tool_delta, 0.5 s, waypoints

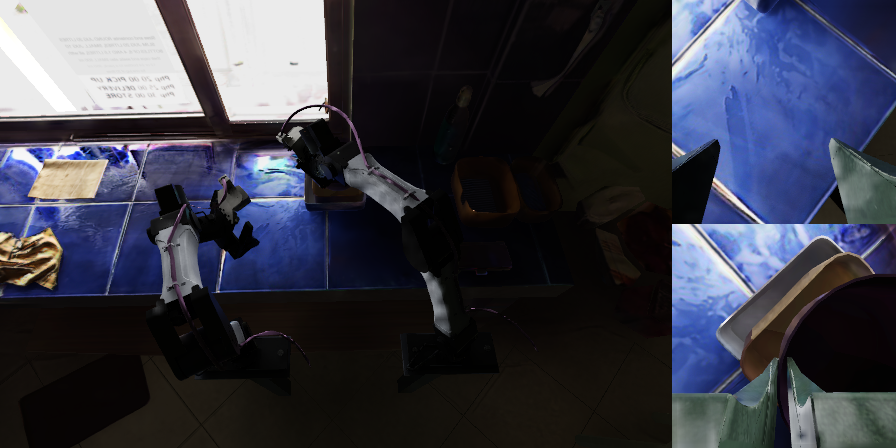R -57 841 610, -37 77 52, 63 -21 75, 6. L -235 829 442, 62 58 52, 65 -1 -76, 85. Camera 983, -1 88 48, 100 1 0

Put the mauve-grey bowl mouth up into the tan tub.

R475491527502497499494 L500500500500500500499
